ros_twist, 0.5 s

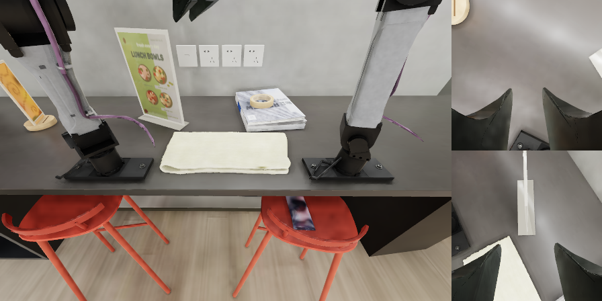R 205 108 339, 39 77 -50, 90 -44 0, 60. L 197 493 213, 54 30 -79, 49 -87 0, 33. Camera -328 2 343, 77 1 -64, 1 -100 0

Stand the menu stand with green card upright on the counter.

right_twist: {linear: {x: 0.001, y: 0.000, z: 0.001}, angular: {x: 0.00, y: 0.00, z: 0.00}}
right_gripper: {position: 0.060}
left_twist: {linear: {x: 0.000, y: 0.000, z: 0.000}, angular: {x: 0.00, y: 0.00, z: 0.00}}
left_gripper: {position: 0.033}
